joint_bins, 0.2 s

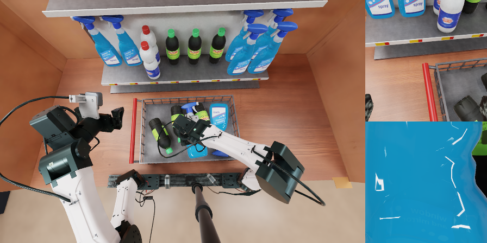R joints 52 97 61 -49 9 42, 210 -25 72, 17 -3 -99, 15 -99 5, 92. L joints 26 53 63 -52 27 21, 270 296 310, 80 -12 -59, -13 -99 2, 92. Camera 64 27 792, 30 1 -95, -2 -100 -1

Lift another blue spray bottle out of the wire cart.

128 128 128 128 128 128 255 128 128 128 128 128 128 255
